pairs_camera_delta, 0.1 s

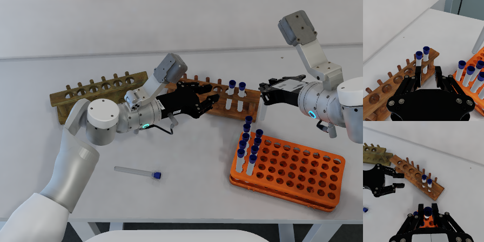R 167 -68 808, -32 -21 93, 89 -39 22, 14. L 63 -60 919, 85 -25 47, 49 72 -50, 23. Camera 878, -3 -56 -83

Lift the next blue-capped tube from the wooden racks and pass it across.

R: position x=+3 y=+0 z=+0 rotation rx=+0.0 ry=+0.0 rz=+0.2 grip=-14 | L: position x=+4 y=-2 z=+14 rotation rx=-0.5 ry=-0.6 rz=-0.1 grip=+1
